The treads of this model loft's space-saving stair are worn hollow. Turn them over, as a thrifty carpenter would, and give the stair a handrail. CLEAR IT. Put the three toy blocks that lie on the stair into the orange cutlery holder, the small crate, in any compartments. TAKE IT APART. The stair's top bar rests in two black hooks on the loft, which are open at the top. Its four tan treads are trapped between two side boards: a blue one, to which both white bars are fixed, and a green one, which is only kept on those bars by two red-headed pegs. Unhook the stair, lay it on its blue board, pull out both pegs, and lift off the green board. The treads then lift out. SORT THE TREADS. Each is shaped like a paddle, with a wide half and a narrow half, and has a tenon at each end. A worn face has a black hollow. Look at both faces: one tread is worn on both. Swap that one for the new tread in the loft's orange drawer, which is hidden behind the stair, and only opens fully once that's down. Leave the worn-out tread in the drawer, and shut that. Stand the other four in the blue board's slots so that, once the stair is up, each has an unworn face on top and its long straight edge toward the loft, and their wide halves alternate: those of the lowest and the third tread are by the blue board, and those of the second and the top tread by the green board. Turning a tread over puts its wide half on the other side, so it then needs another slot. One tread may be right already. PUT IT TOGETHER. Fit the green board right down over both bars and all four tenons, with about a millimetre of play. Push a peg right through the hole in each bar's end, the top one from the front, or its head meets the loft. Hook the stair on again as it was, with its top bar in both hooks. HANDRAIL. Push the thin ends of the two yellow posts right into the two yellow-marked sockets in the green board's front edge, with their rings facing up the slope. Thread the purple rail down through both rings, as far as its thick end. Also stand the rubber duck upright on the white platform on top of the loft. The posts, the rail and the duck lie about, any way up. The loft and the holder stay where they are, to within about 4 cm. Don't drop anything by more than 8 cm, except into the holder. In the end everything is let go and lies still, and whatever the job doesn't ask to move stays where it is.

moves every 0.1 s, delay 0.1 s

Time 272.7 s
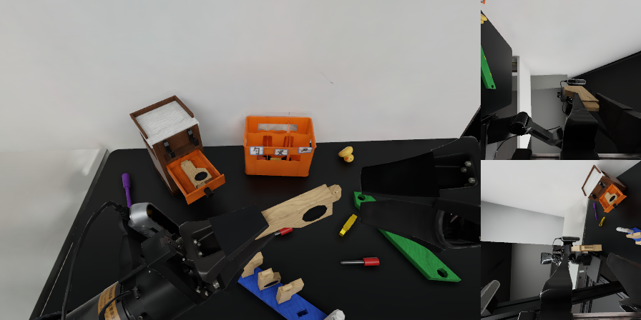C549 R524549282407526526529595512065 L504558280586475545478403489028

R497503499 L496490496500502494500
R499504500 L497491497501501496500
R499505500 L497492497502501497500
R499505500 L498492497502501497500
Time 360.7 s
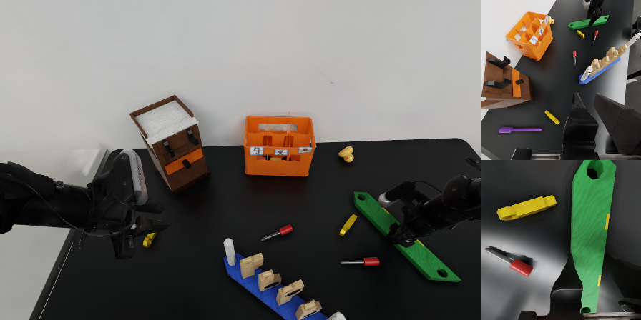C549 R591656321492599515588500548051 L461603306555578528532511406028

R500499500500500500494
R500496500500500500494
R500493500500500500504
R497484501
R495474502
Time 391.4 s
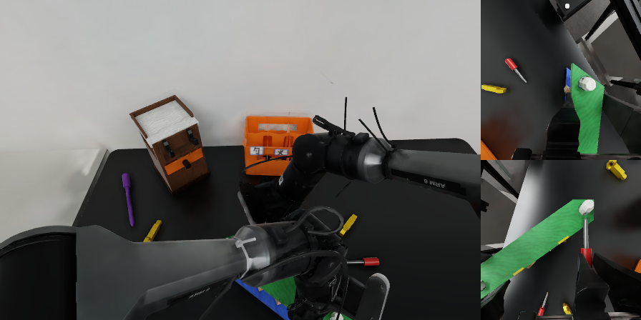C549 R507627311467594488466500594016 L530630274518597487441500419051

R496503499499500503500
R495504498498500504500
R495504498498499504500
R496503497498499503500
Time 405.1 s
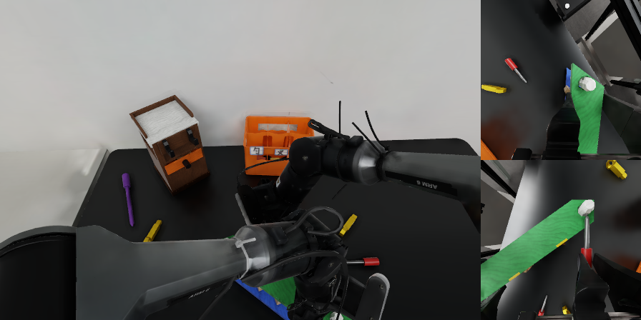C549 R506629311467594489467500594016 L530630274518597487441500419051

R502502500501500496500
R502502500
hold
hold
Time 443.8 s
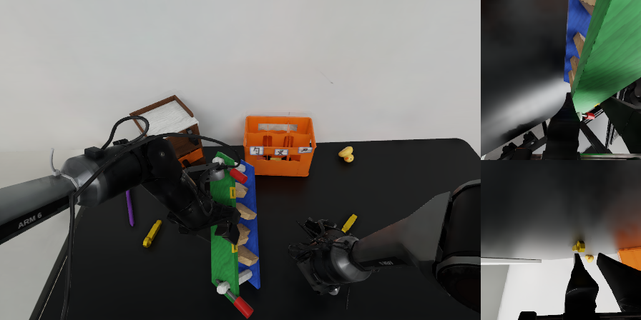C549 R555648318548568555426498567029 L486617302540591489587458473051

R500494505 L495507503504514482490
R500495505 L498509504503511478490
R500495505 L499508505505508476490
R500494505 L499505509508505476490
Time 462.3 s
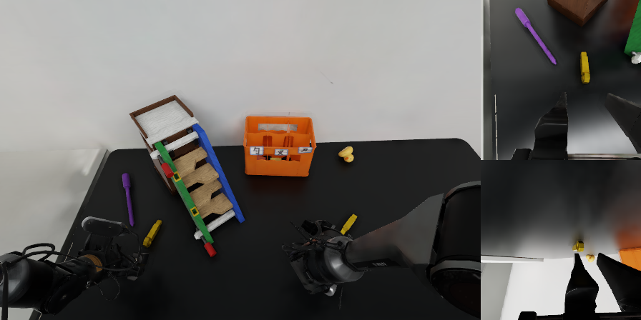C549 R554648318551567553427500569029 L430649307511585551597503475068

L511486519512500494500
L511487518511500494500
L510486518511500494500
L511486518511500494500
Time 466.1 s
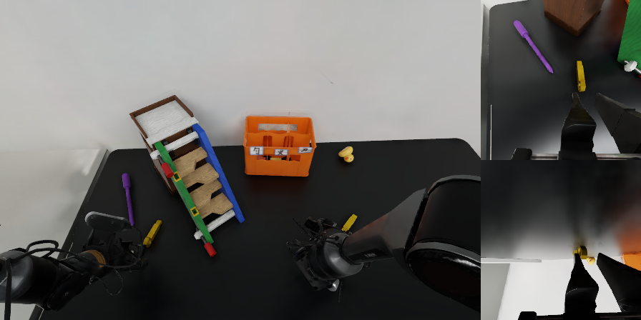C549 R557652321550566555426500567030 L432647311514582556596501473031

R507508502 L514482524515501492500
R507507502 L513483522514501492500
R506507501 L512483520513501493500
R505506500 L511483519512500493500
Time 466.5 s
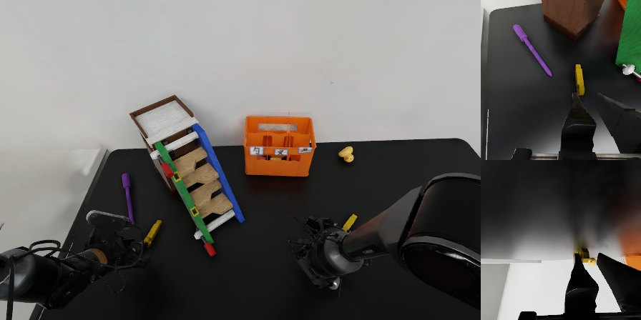C549 R558653322550566555426500567030 L433647312516580558596500473031

R504504499 L510483518512500493500
R503503499 L510483518512500493500
R504503498 L510483517512500493500
R503503498 L511484517511500493500
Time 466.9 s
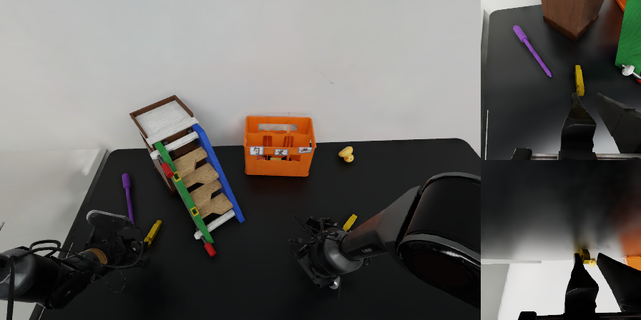C549 R558654323550566555426500567030 L433646312516580558596500473031

R503503499 L511484517511500493500
R503503499 L511484517511500493500
R503503498 L510484517511500494500
R503503498 L510484517511500494500
R503503498 L510484517511500494500
R503503499 L510484516511500493500
R503503499 L510484516511500493500
R503503499 L509484517511500494500
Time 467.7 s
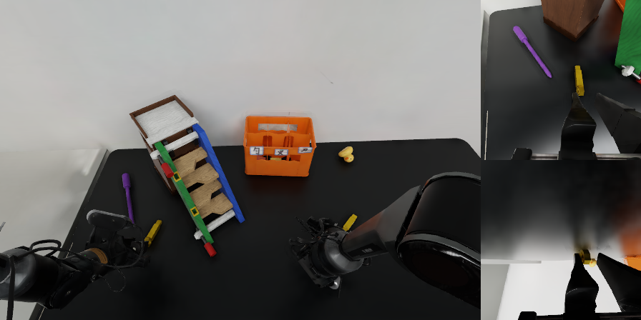C549 R558654323550567555426500567030 L433646313516580558596500473031

R503502499 L510484516511500494500
R503502499 L510484516511500494500
R503502499 L510484516511500493500
R502502499 L510484516511500494500
R502502499 L510484516511500494500
R502502499 L510484516511500494500
R502501499 L510484516511500493500
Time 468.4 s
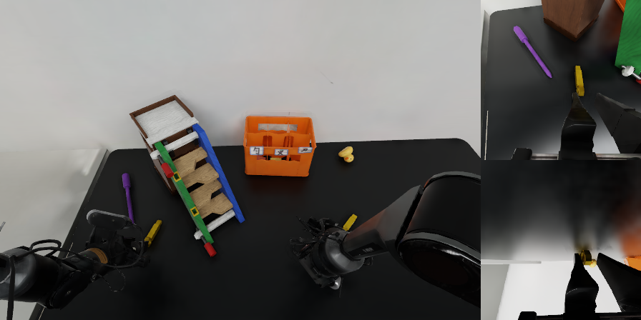C549 R558654323550567555426501567030 L433646313516580558596500473031

R501501499 L510484516511500493500
L510484516511500494500
L510484516511501494500
L510484516511500494500
L510484516511500493500
L510484516511500494500
L510484516511500494500
L500500500500500500500
hold
L502497503
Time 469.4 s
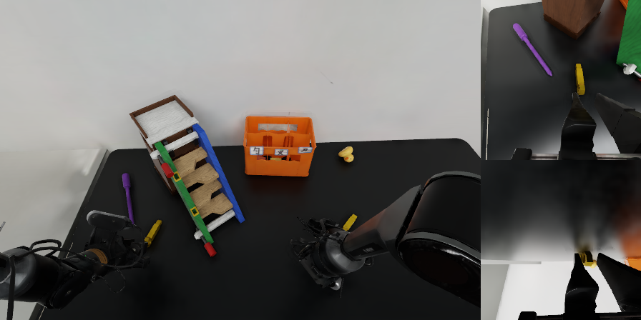C549 R559655322550567555426501567030 L432648311514582555596501473031

L506490512507500496500
L508487516510500495500
L509487517511500495500
L509486517511501495500
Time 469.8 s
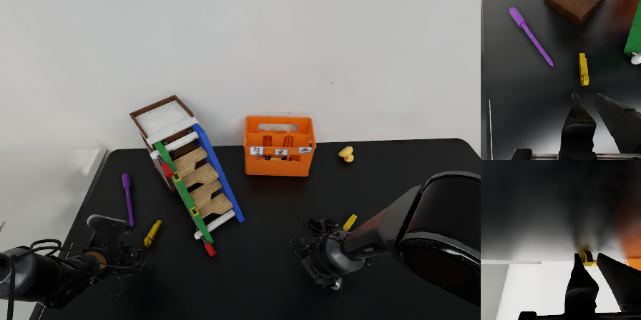C549 R559655322550567555426501567030 L431650309512585551596502473031

L509486517511500495500
L510486516510500494500
L510486517510500494500
R500500500500500500495 L510486517510500494500
R499500500500500500495 L510486517511500494500
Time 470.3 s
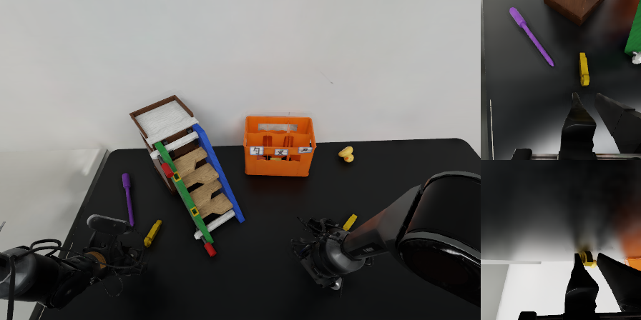C549 R559655322550567555426501567029 L431650308512585551596503473031

R499500500500500500490 L510486517511500494500
R500500500500500500490 L510486517511500494500
R500500500500500500490 L510486517511500494500
R499500500500500500491 L510486517511500494500
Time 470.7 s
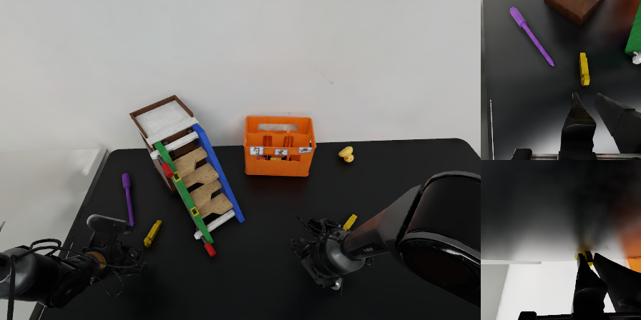C549 R559655322550567555426501567016 L431650309512585551596503473031

R499500500500500500493 L510486517511500494500
R500500500500500500495 L510486517511500494500
R500500500500500500495 L510486517511500494500
R499500500500500500495 L510487516510501495500
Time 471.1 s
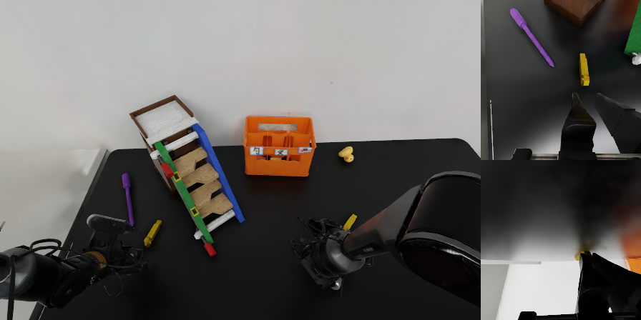C549 R559655322550567555426501567010 L431649309512585551596503473031

R499497500500500500505 L509488513509500495500
R500494500 L507491510507500496500
R499484500 L506492509506500496500
R500474500 L506492509506500497500
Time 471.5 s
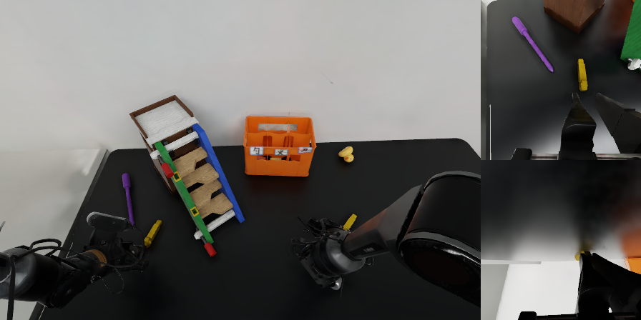C549 R558654322550567555425501567010 L432648311514583554596502473031

R495468497498500503500 L506492508506501497500
R492467494497500505500 L506492508506501497500
R483475490494498510500 L506492508506501497500
R473484486492496514500 L506492508506501497500
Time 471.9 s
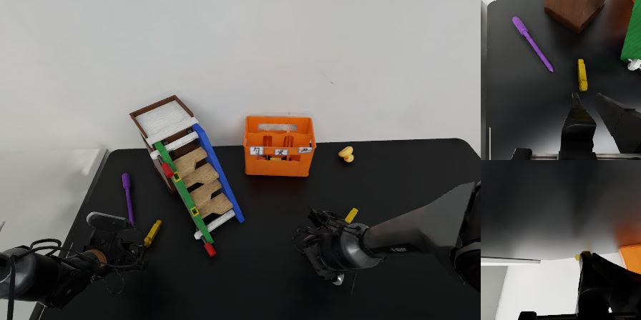C549 R557645322546571554425498566010 L432648311514583554596502473031

R463489485491493518500 L506493508506501497500
R457489484491492521500 L506492508506501497500
R453486486493491522500 L507492508506501497500
R451483487494490522500 L507493508505501497500
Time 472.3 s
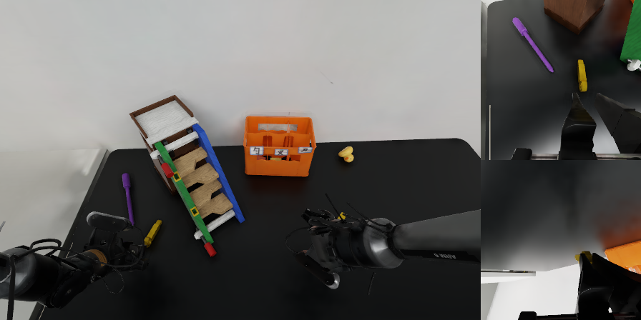C549 R547641317529582549423490563010 L432648311514583555596502473031

R463486492497493516500 L506493508505501497500
R461487495498493517500 L506493508505501497500
R456486497499492520500 L505493508506501497500
R462488499499494516500 L505493508506501497500
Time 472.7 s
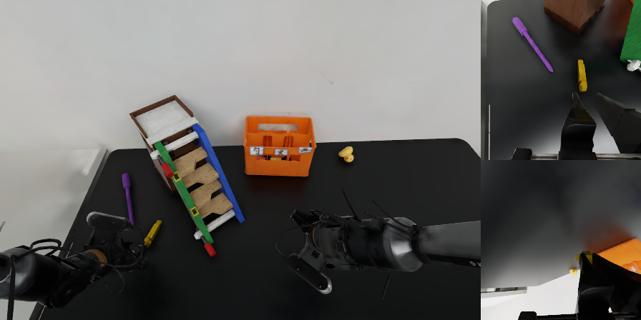C549 R538638314511588546421480558010 L432648311514583555596501474031

R457491501499493518500 L506493508506501498500
R453494503499493520500 L506493507505501498500
R461495503500495517500 L506493507505501497500
R456495504500495519500 L505493507505500497500
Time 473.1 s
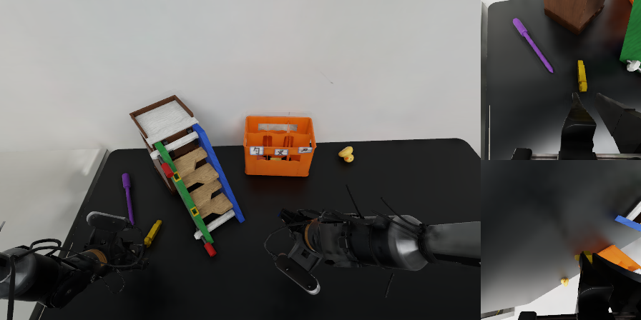C549 R527637313493589544421468553010 L432648311514582555596501473031

R453495505499495520500 L505494507505501497500
R461495506499496517500 L505494507505501498500
R458492505499495519500 L506493507505501498500
R455490505499494521500 L506493507505501497500
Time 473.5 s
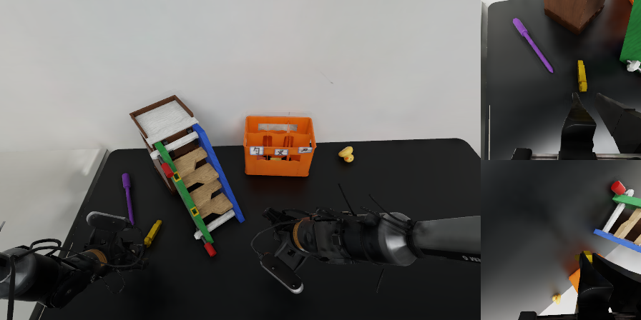C549 R516638314475588541426456550010 L432648311514582555596501473031

R449487504498493524500 L505494507505501497500
R446485503498493526500 L505494507505501498500
R448481501498493526500 L506493507505501498500
R450478501498493526500 L506493507505501498500
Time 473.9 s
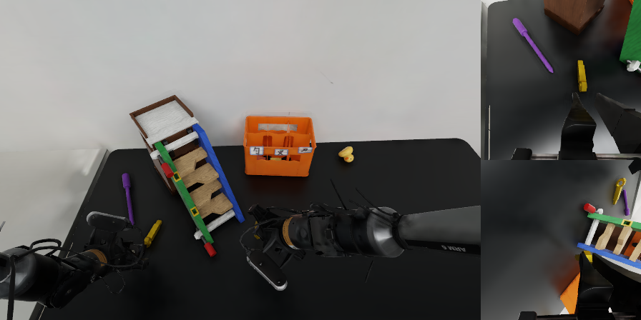C549 R503637313454581536434442547010 L432648311514582555596501473031

R452475501498494527500 L505494507505501497500
R454473500498494527500 L505494507505501497500
R457470499498493527500 L505493507505501498500
R459467499497493527500 L506493507505501498500
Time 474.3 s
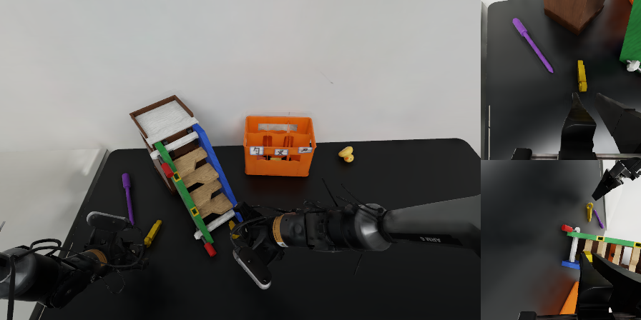C549 R490633312433569528446429545010 L432648311514582555596501473031

R463469502497495525500 L506494507505501498500
R468473503498495522500 L505494507505501498500
R477479504499496515500 L505493507505501497500
R482486507500498511500 L505493507505501497500
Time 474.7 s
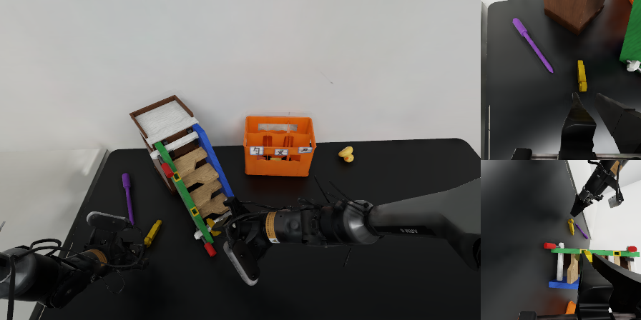C549 R480628311418553522461420546010 L432648311514582555596501473031

R485490510500499507500 L505494507505501498500
R486492510501499506500 L506494507505501498500
R488491508501500505500 L506493507505501498500
R489491507502500505500 L505493507505500497500
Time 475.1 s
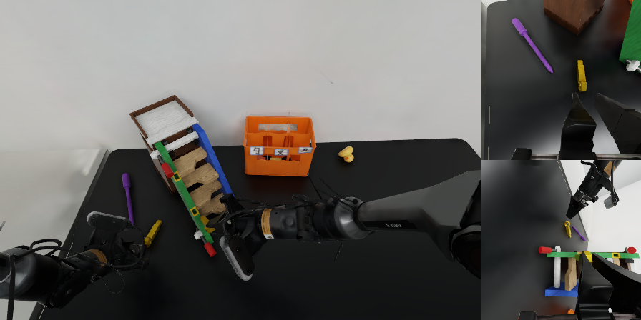C549 R477628313416550520463420547010 L432648311514582555596501473031

R489492508502499505500 L505493507505500497500
R488492509502499505500 L505493507505500498500
R489491509502500505500 L505494507505501498500
R490491508502500504500 L505493507505501498500
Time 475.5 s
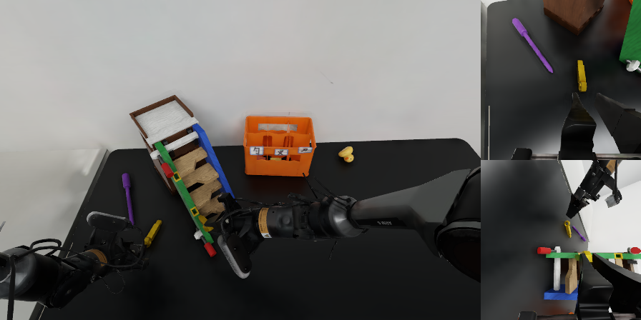C549 R476629315415549520464419547010 L432648311514582555596501473031

R491490506501500504500 L504493507505500498500
R492489505501500504500 L505494507505500497500
R493489504501500504500 L505494507505501498500
R494489504502500504500 L505493507505501498500
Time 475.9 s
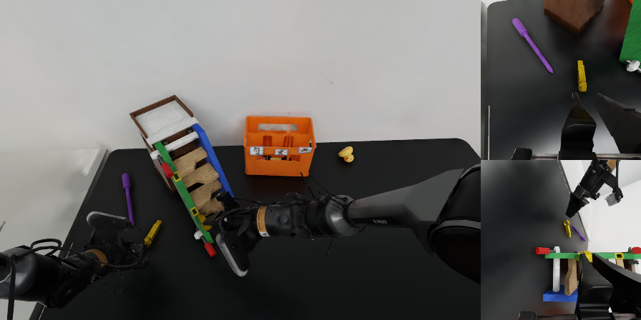C549 R475629315415549520464419547010 L432648311514582555596501473031

R494489504502500504500 L505493507505501498500
R493489503502499504500 L504494507505500497500
R493489503502499504500 L505494507505500498500
R494489504501500504500 L505493507505501498500
R493489504501500504500 L505493507505501498500
R493489504502500504500 L505494507505501498500
R493489503502499504500 L505494507505501498500
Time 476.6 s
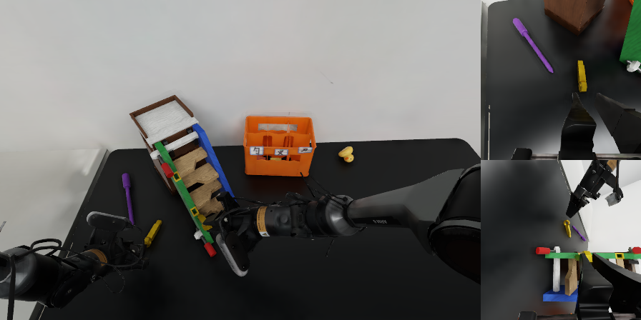C549 R475630315415549520464419547010 L432648311514582555596501474031

R493489503502499504500 L505493507505501498500
R493489503502500504500 L505494507505501497500
R493487504502500504500 L505494507505501497500
R492487505502500504500 L505493507505501498500
R490485506502500505500 L506493507505501498500
R488483507502501505500 L505494507505501498500
R489484506502501505500 L505494507505501498500
R490485505502501505500 L505493507505501498500
R491487504502501504500 L505494507505501497500
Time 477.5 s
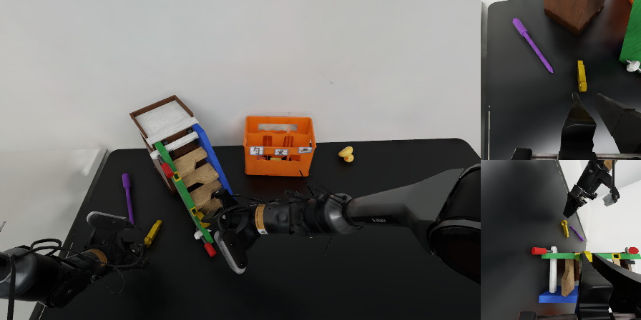C549 R474628316415548521465418546010 L432648311514582555596501474031

R492488505501501504500 L505494507505501497500
R492488505502501504500 L505494507505501498500
R492488505502501504500 L505493507505501498500
R492488504502501504500 L505493507505501498500
R492488504501501504500 L505494507505501497500
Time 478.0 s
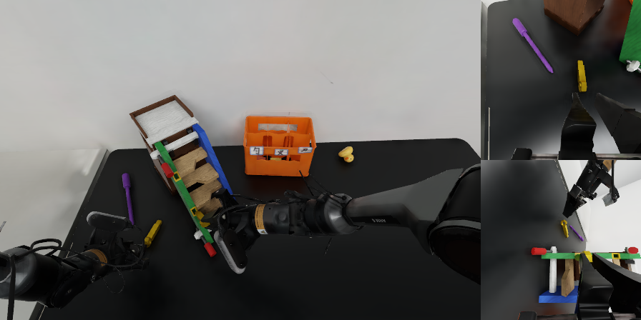C549 R474628317415548521466418546010 L432648311514582555596501473031

R492488504501501504500 L505494507505501498500
R492488505502501504500 L505493507505501498500
R492488504502500504500 L505493507505501498500
R492488504502500504500 L505494507505501497500
R492488504501500504500 L505494507505501498500
R492488504501500504500 L505493507505501498500
R492488504502500504500 L505493507505501498500
R492488503502500504500 L505494507505501497500
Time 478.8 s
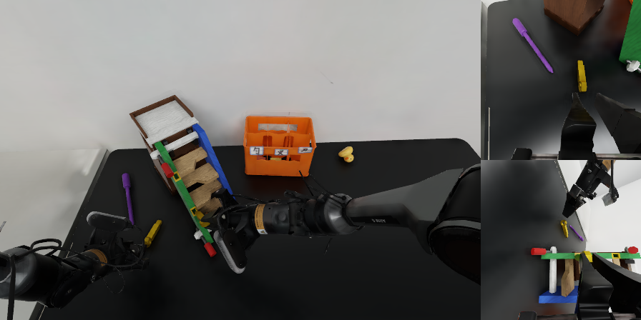C549 R474628317415548521466418546010 L432648311514582555596501473031

R492488503502500504500 L505494507505501498500
R491488504502500504500 L505493507505501498500
R490487504502500504500 L505493507505501498500
R489486505502500504500 L505494507505501497500
R488486505502500505500 L505494507505501498500
R488486506502500505500 L505493507505501498500
R488485506502500505500 L505493507505501498500
R488485506502500505500 L505494507505501497500
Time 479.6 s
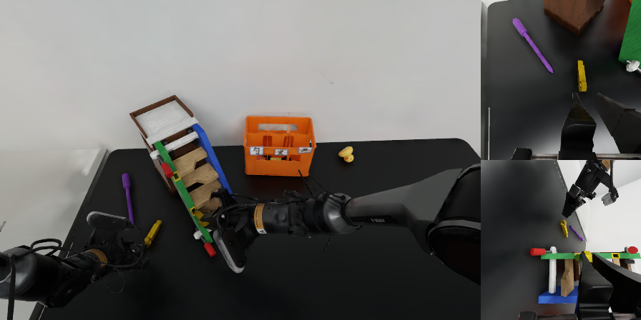C549 R474628317415547521466418546010 L432648311514582555596501473031

R489486505502500505500 L505494507505501498500
R489486505503500504500 L505493507505501498500
R489486505503500504500 L505493507505501498500
R489486505503500504500 L505494507505501497500
R490486506503500504500 L505494507505501498500
R490486506503500504500 L505493507505501498500
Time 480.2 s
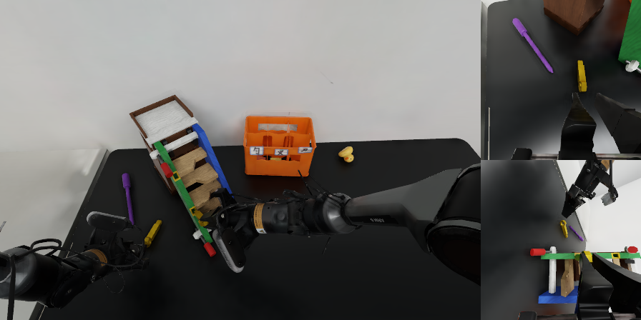C549 R473628317414547521466418547010 L432648311514582555596501473031

R491487505502500504500 L505493507505501498500
R494490503501500504500 L505493507505501497500
R495491503501500503500 L505494507505501498500
R495491503501500503500 L505494507505501498500
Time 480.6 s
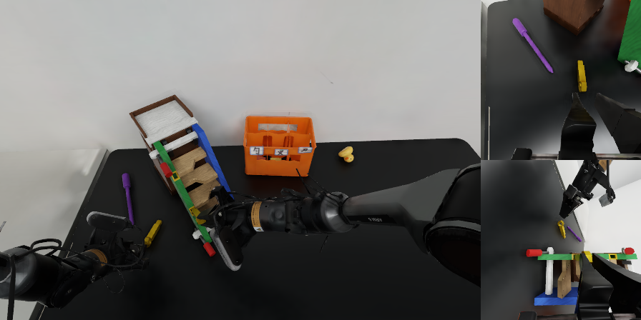C549 R472627318414546521467417545010 L432648311514582555596501473031

R494491502501500503500 L505493507505501498500
R494491502501500503500 L505493507505501497500
R494491502501500503500 L505494507505501497500
R495491502501500503500 L505494507505501498500
R495491503501500503500 L505493507505501498500
R495491503501500503500 L505493507505501498500
R495491503501500503500 L505494507505500497500
R495491502501500503500 L505494507505501498500
R495491502501500503500 L505493507505501498500
R496492501501500503500 L505493507505500498500
R496492501501500503500 L504494507505500497500
R496492500 L504494507505500497500
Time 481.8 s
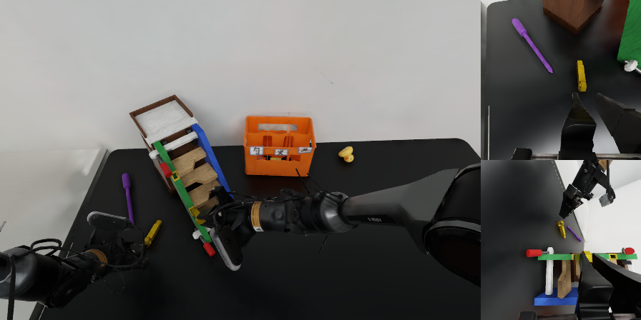C549 R472627318414546521467417545010 L432648311514582555596501473031

R496493501501500503500 L504493507505500498500
R496493501 L505493507505501498500
R496494502 L505494507505501498500
R495494503501500503500 L504494507505501498500
R495495503 L505493507505501498500
R496494503501500503500 L505493507505501497500
R496493502501500503500 L505494507505501497500
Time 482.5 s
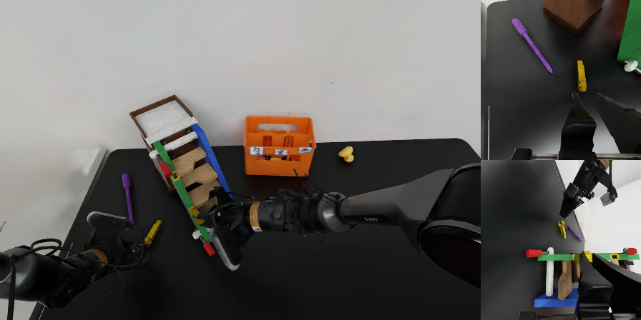C549 R472628318414546521467417546010 L432648311514582555596501473031

R497493502 L505494507505501498500
R497493501 L505493507505501498500
R497492501 L505493507505501498500
R497492500 L504494507505500497500
R497492500 L505494507505500498500
R497492500 L505493507505501498500
R497492500 L505493507505501498500
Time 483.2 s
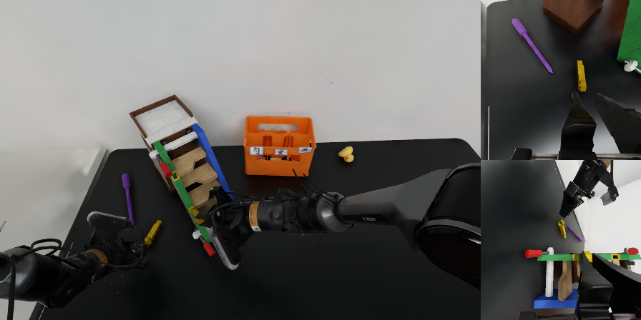C549 R471628318414546521467417546010 L432648311514582555596501473031

R497492500 L504494507505501498500
R498493500 L505494507505501498500
R498493500 L505493507505501498500
R498493500 L505493507505501498500
R498493500 L504494507505501498500
R498493500 L504494507505501498500
R498493500 L505493507505501498500
R498493500 L505493507505501498500
R498494500 L505494507505501498500
R498494500 L505494507505501498500
R498494500 L505493507505501498500
R498494500 L504493507505501497500
R498494500 L504494507505500497500
R498494500 L505494507505501498500
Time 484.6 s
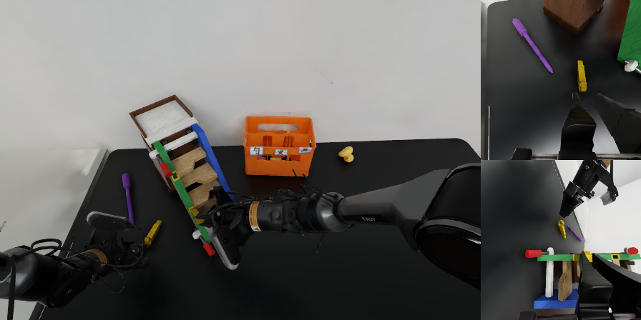C549 R471628318414546522468417546010 L432648311514582555596501473031

R498494500 L505493507505501498500
R499494500 L505493507505501498500
R499495500 L505494507505500497500
R499495500 L505494507505501498500
R498495500 L505493507505501498500
R498495500 L505493507505500498500
R498496501 L504493507505500497500
R498497502 L504494507505500497500
R497499503 L504494507505501498500
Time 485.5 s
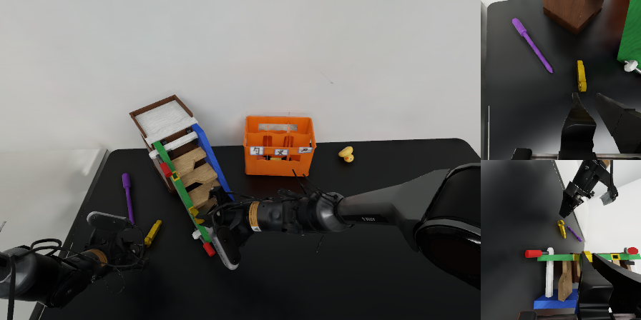C549 R471628318414546522468417546010 L432648311514582555596501473031

R496500504 L505493507505501498500
R496501505 L505493507505501498500
R497502506 L505494507505501497500
R497503506500500500500 L505494507505501498500
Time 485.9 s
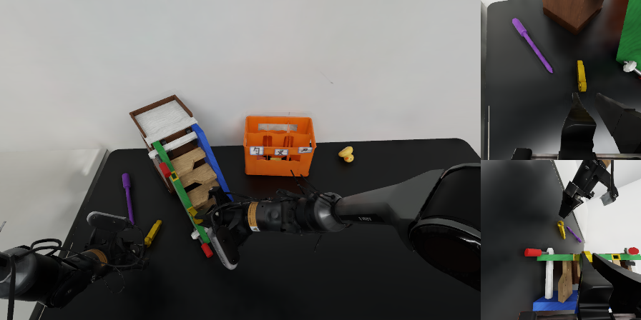C549 R470628319413545521468417546010 L432648311514582555596501473031

R498502506 L505493507505501498500
R499502506 L505493507505501498500
R500501505 L505494507505501497500
R500501504 L505494507505501498500
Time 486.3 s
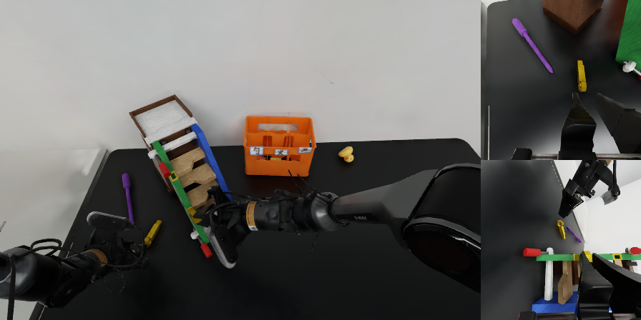C549 R469629319413544521469417546010 L432648311514582555596501473031

R501501504 L505493507505501498500
R501501504 L505493507505501498500
R501500504 L505494507505501497500
R501500504 L505494507505501498500
R501500503 L505493507505501498500
R501501503 L505493507505501498500
R501501504 L505494507505501497500
R501501503 L505494507505501498500
R501500503 L505493507505501498500
R501501504 L505493507505501498500
R501501504 L505494507505501497500
R501501503 L505494507505501498500
R501500503 L505493507505501498500
R501500504501500499540 L505493507505501498500
R501501503501500499540 L505494507505501497500
R503505502500501497540 L505493507505501498500
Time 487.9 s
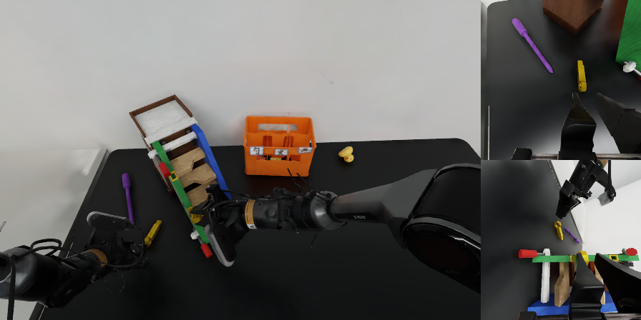C549 R468626320411541521471415544032 L432648311514582555596501473031

R507514501498502495524 L505493507505501498500
R508517501497502494511 L505494507505501498500
R508517500497502494500 L505494507505501498500
R508517500497501494500 L505493507505501498500
